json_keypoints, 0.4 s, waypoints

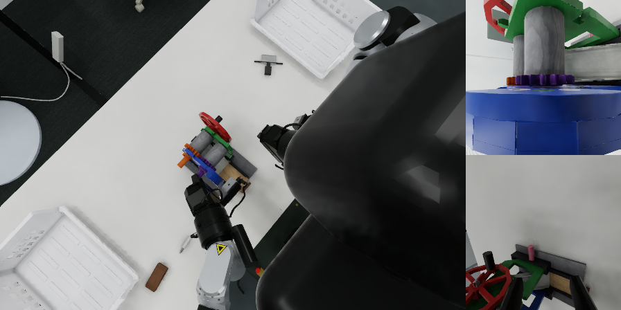R 220 -125 141, 50 1 -87, -87 -2 -50, 53. L 297 97 156, 81 -38 -45, -49 -1 -87, 16. Camera 170 86 932, 13 -14 -98, -75 -66 0
{"right": {"points": [159.6, -127.1, 245.3, 251.0, -124.7, 159.6, 188.2, -125.8, 123.3]}, "left": {"points": [200.3, 142.9, 210.2, 288.5, 96.9, 140.7, 306.0, 97.2, 171.9]}}

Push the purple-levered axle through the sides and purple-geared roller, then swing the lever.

{"right": {"points": [159.6, -126.9, 245.2, 250.9, -124.6, 159.4, 188.3, -126.0, 123.2]}, "left": {"points": [199.5, 144.1, 209.9, 284.2, 98.3, 133.9, 309.0, 98.8, 178.2]}}
